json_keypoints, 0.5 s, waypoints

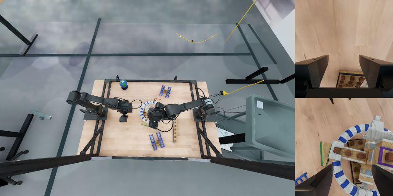R -62 -11 215, 21 43 -88, 94 -33 6, 48. L -4 205 75, 0 -26 -97, 100 -2 1, 55. Camera -290 22 1046, 41 1 -91, 2 -100 0
{"right": {"points": [-87.1, -62.9, 320.1, -94.0, 0.1, 212.7, -29.7, -22.3, 217.0]}, "left": {"points": [-4.9, 235.8, 191.0, 32.9, 203.9, 75.4, -41.8, 205.2, 74.8]}}

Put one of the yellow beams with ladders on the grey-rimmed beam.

{"right": {"points": [-155.0, -49.9, 295.9, -175.6, -17.0, 178.2, -113.9, -19.4, 183.0]}, "left": {"points": [-5.0, 235.9, 191.2, 33.0, 203.9, 75.7, -42.2, 205.1, 75.0]}}
